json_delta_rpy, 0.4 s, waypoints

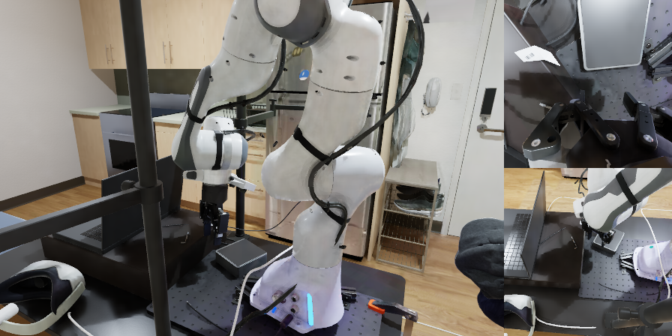R 321 -53 105, 2 14 -99, -86 51 6, 65. Camera -149 623 574, 43 -85 -30, -89 -45 0

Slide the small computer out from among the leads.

{"arm": {"position": {"x": -24.2, "y": 14.0, "z": -84.1}, "rotation": {"roll": 4.1, "pitch": 1.4, "yaw": 3.9}, "grip": 0.73}}
